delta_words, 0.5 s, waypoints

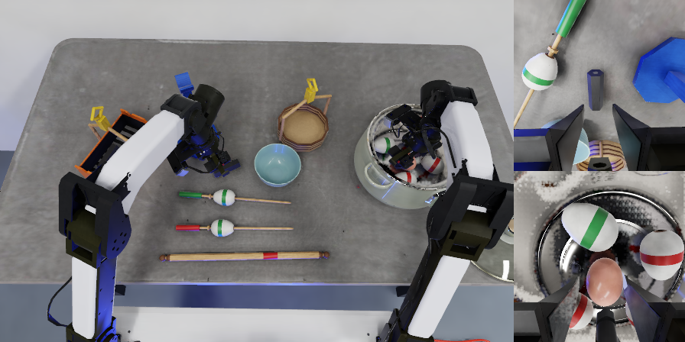R 386 778 426, 1 100 1, 84 -1 54, 51. L -81 776 428, 20 97 13, -49 -1 87, 35. Camera 852, 2 89 45, 100 -2 0

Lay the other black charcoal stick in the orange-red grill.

R right 0 close 1 L right 2 down 3 tipaway 0 open 1
